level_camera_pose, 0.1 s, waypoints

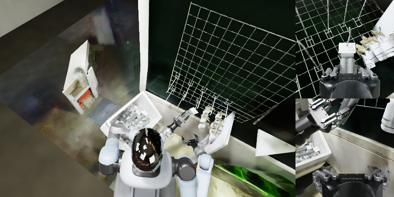R 348 1265 393, -18 58 80, 98 2 20, 104. L 328 1118 518, 74 -34 59, 67 47 -57, 42. Camera 1821, 1 86 51, 100 -1 0
R587816348482558580598502520104 L582780380574466559567547443042

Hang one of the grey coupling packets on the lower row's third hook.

L584780382573465559569546443036
